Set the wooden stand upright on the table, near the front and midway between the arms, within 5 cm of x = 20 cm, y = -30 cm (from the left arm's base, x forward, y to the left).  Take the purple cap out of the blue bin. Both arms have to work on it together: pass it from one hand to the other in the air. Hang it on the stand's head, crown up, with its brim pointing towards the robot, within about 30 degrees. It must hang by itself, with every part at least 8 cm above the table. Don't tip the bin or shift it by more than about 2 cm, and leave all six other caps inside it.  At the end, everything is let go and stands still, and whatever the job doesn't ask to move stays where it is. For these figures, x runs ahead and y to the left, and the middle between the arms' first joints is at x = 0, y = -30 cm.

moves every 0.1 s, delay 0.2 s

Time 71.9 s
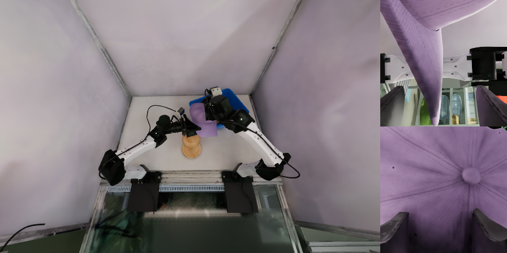C559 R523652367472552580595502532037 L511664345598503520504400491052

L506495504502499498500
L504495503502499498500
L503495503502499498500
L503495502502500498500
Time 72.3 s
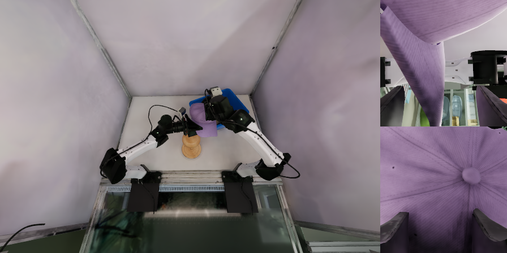C559 R523652367472552580595502532037 L513664345598503520505400492052

L503495502502500498500
L502496502
L501497501
hold
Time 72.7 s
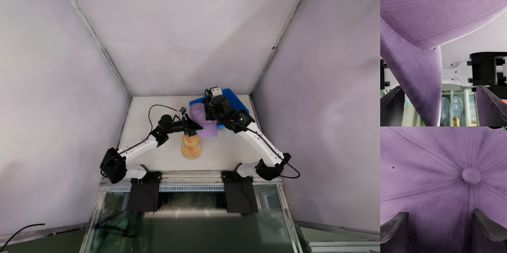C559 R523652367472552580595502532037 L513663346598502521504401491052

hold
hold
hold
L500501500500500500460
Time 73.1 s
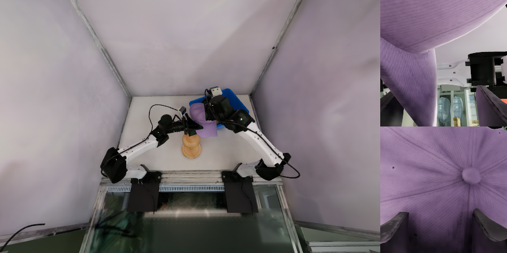C559 R523652367472552580595502532037 L513663346598501521503401489052

L500501500500500500460
L500501500500500500460
L500499499500500499485
R500503500 L499497499501500499492
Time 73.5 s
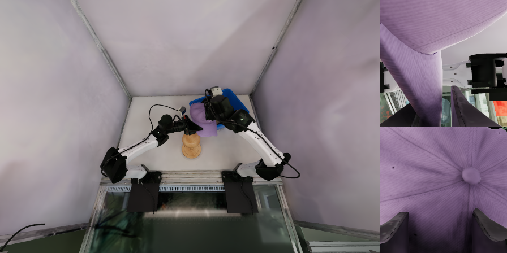C559 R523651367472552581595502532037 L514664347598502521504401490008

R499504500 L499497497
R499504500 L499497498
R499504500 L499497498
R499504500 L499497498
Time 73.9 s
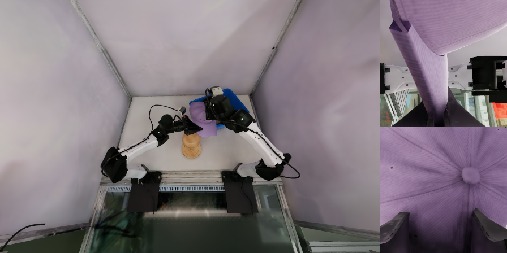C559 R523651367472551581595503532036 L514664347598502522504400491002

R499504500 L499497498
R499504500 L499497498
R499504500 L499497498
R499504500 L499497498
R499504500 L499497498
R500504500 L499497498
R500504500 L499498498
R499504500 L499497498
R500503500 L499498498
R500503500 L499497498
R500503500 L500497498
R500503500 L500497498
R500503500 L500497498
R500503500 L500497498
R500502500 L500497498
R500502500 L500497498
L500497498
L500497498
L500497498
L500497499
L500497499
L500497499
L500498499
L500497499
R501501499500500500516 L500497499
R501501499500500500516 L500498499
R501501499500500500515 L500498499
R498501498 L500498499
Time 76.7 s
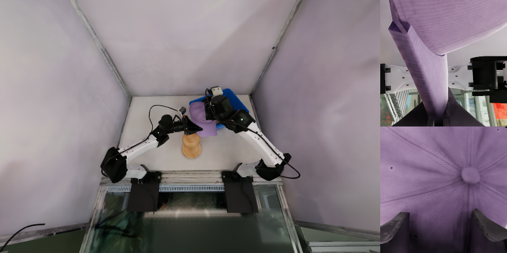C559 R524651367472551581595502531042 L513664347597502522504401491002

R497500497
R497500498
R498500498
R498500498
R498500498
R499488495
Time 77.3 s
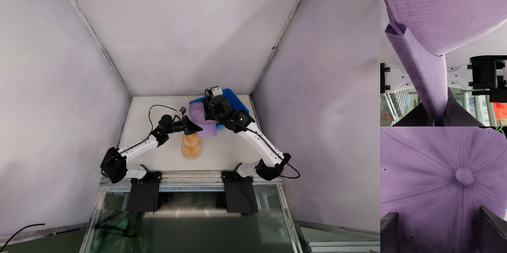C559 R524652368474551582595500531050 L513664347598502522504401491002

R500477492
R504465489499499502520
R510456487500500502520
R525458489501501502514 L495513497495499503499
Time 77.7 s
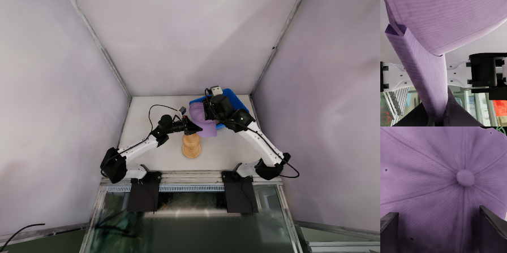C559 R524650367473553581595500531053 L513662346598500521502401489002

R535463491 L491528493491498506499
R542469495503502502500 L488539492487497509499
R544469498505503501500 L483551489483496510499
R553463505510508499500 L478558488481495512499
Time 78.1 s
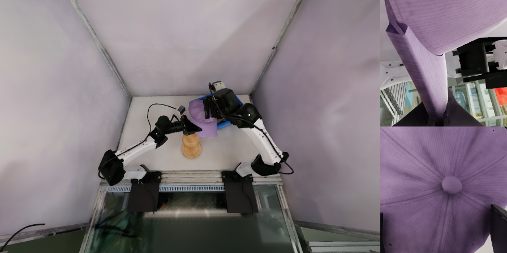C559 R525643363467557575593505537070 L512657341598493518496402481002

R558457511514512497500 L477559489480495512499
R558452516520515497500 L484555493480497513498
R558449521524518495500 L491553496480500514497
R558449526527521494500 L496553498481503514497
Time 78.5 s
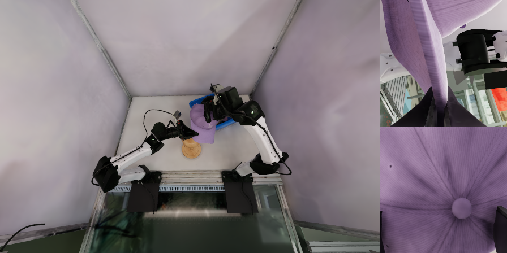C559 R524647357456567560587516547073 L507659337597490523495402481003

R556448526528522494500 L497553497481503515498
R555449527528522495507 L497553497481503515498
R555450527527522495500 L497554497481503515498
R555450527527522495500 L497554497481503515498
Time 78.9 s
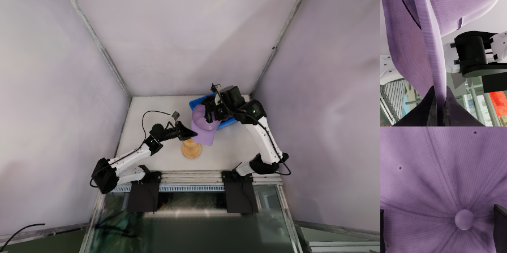C559 R525646356455568558586517548073 L506659337596489524494402481002

R555450527527522495500 L497554497481503515499
R555450527527522495500 L497552498481503515499
R535456513522514498500 L490551496481499513499
R517466506516507500500 L484554492481497512499
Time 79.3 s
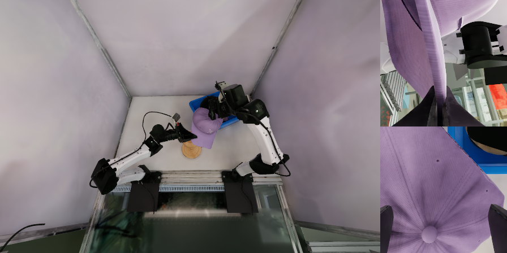C559 R533643361465564568592509539071 L506663334598493520496401484002

R508481505509504501500 L482550490483496510499
R501495506503502500500 L481540488485496508499
R497505505 L482535489487495506499
R496507503 L483537490486495506499
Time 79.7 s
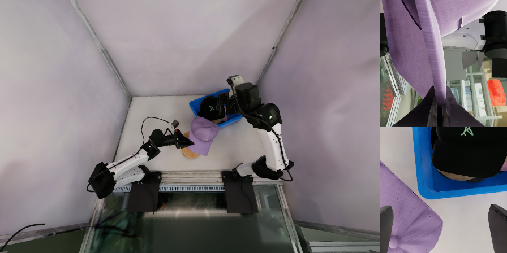C559 R540632363472550582595502532071 L501674328598501518502400493002

R496507502497499500500 L484539491486495507499
R496507501497499500500 L488540496486496507499
R497506500 L492540499487496507499
R498504498 L495536503488496507499
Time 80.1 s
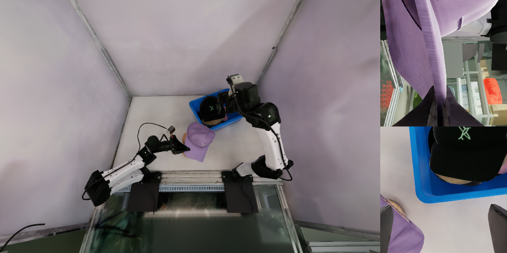C559 R540632364472550582595502531071 L496678322598500518501400495002

R498503498 L498532507490495506499
R499502498 L499525508492495504499
R499502498 L499524509493495503499
R499501498 L500523509493495504499
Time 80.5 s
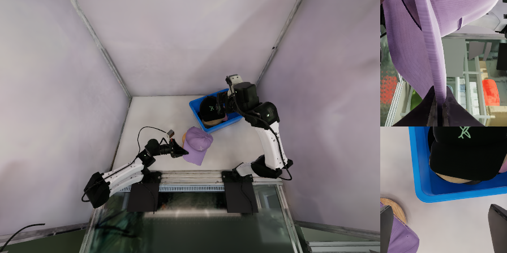C559 R540633365473551581595501531071 L494686320598504518504400499002

R500501498 L500522510492495504499
L500521510493495504499
L500522510493495504499
L500524510492495504499
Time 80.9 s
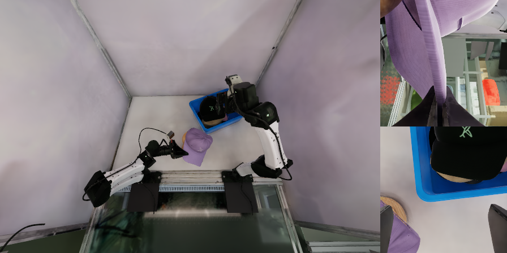C559 R539634364472552581595502532071 L494689320598504518504400499002

L500522510492495504499
L500521510492495505499
L500520509491495506499
L500520509490495506499
